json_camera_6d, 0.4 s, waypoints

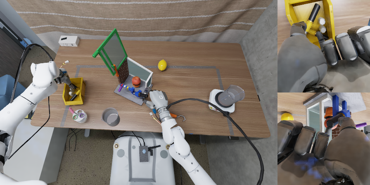R 37 15 831, -43 -7 90, -30 95 -7, 27, tips -54 -144 236, -51 -179 236, -26 -143 137, -5 -145 133, 14 -152 126. L -417 -29 855, 4 80 60, -65 -43 62, 32, tips -61 148 217, -60 190 218, -29 154 120, -8 155 117, 11 162 110. Camera 863, -2 -42 -91
{"right": {"position": [0.037, 0.015, 0.831], "rotation": [0.850, 0.301, 0.433, -0.303, 0.951, -0.066], "gripper": 0.027, "thumb": [-0.054, -0.144, 0.236], "index": [-0.051, -0.179, 0.236], "middle": [-0.026, -0.143, 0.137], "ring": [-0.005, -0.145, 0.133], "little": [0.014, -0.152, 0.126]}, "left": {"position": [-0.417, -0.029, 0.855], "rotation": [-0.754, 0.422, -0.502, -0.655, -0.433, 0.619], "gripper": 0.032, "thumb": [-0.061, 0.148, 0.217], "index": [-0.060, 0.190, 0.218], "middle": [-0.029, 0.154, 0.120], "ring": [-0.008, 0.155, 0.117], "little": [0.011, 0.162, 0.110]}}

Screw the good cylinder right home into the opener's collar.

{"right": {"position": [0.039, 0.019, 0.836], "rotation": [0.913, 0.033, 0.406, -0.117, 0.976, 0.182], "gripper": 0.029, "thumb": [-0.054, -0.144, 0.236], "index": [-0.051, -0.178, 0.236], "middle": [-0.026, -0.143, 0.137], "ring": [-0.005, -0.145, 0.133], "little": [0.014, -0.152, 0.125]}, "left": {"position": [-0.417, -0.029, 0.855], "rotation": [-0.754, 0.423, -0.502, -0.655, -0.434, 0.619], "gripper": 0.034, "thumb": [-0.060, 0.149, 0.217], "index": [-0.060, 0.189, 0.218], "middle": [-0.029, 0.154, 0.120], "ring": [-0.008, 0.155, 0.117], "little": [0.011, 0.162, 0.110]}}
